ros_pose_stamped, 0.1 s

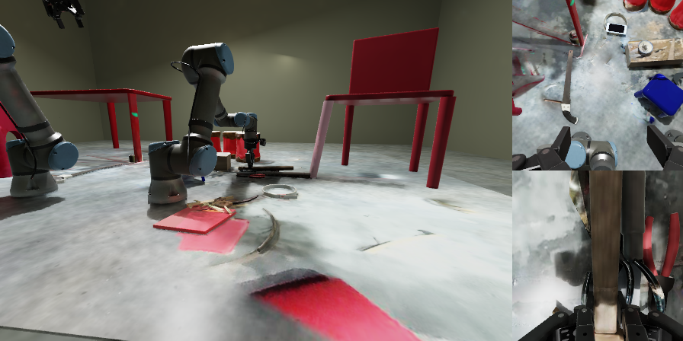R 478 -582 35, -20 -3 -98, -97 12 19, 28. L 172 169 707, 38 -1 -93, 0 -100 0, 88. Camera -838 -757 312, 97 10 -21, 11 -99 1
right_pose: {position: {x: 0.4780, y: -0.5824, z: 0.0353}, orientation: {x: 0.662, y: -0.743, z: -0.055, w: 0.086}}
right_gripper: {position: 0.0277}
left_pose: {position: {x: 0.1724, y: 0.1694, z: 0.7069}, orientation: {x: 0.982, y: -0.002, z: 0.191, w: 0.003}}
left_gripper: {position: 0.0876}

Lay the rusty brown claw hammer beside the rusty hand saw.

right_pose: {position: {x: 0.4780, y: -0.5824, z: 0.0353}, orientation: {x: 0.662, y: -0.743, z: -0.056, w: 0.085}}
right_gripper: {position: 0.0000}
left_pose: {position: {x: 0.1722, y: 0.1694, z: 0.7067}, orientation: {x: 0.981, y: -0.002, z: 0.192, w: 0.003}}
